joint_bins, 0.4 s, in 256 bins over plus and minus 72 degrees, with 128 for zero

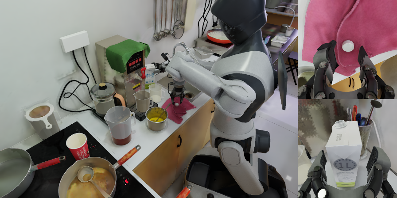R joints -63 -49 73 -75 -51 -38 -6, 579 -262 154, 76 65 1, 65 -76 1, 89. L joints -22 -106 38 -79 -34 10 -50, 315 -97 35, 0 -1 -100, -92 -38 0, 41. Camera 82 933 925, 31 -70 -64, -92 -40 0

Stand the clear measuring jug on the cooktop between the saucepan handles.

105 146 142 109 143 133 133 189 120 136 112 132 129 129 109 89
